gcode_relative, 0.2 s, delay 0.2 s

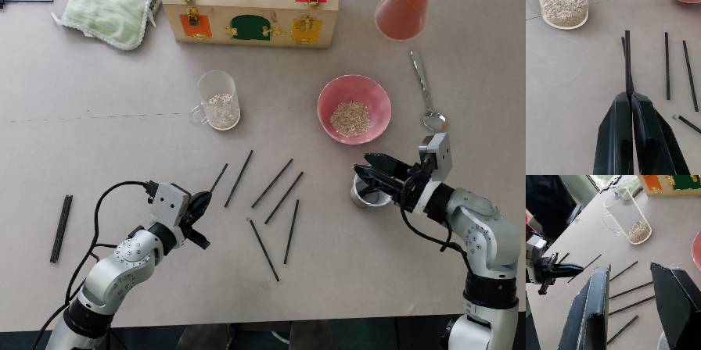R 343 -141 175, 49 84 -22, 63 -51 -59, 27. L 305 114 66, 69 -51 -51, -49 -85 19, 3. Camera 158 2 860, 23 2 -97, 4 -100 -1

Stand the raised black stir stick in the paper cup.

T1 G91 G1 X-0.4 Y17.4 Z2.4 A2.5 B3.7 C1.7 S27.8
T2 G91 G1 X-2.5 Y-8.8 Z16.3 A-2.1 B-1.1 C-0.3 S0.0
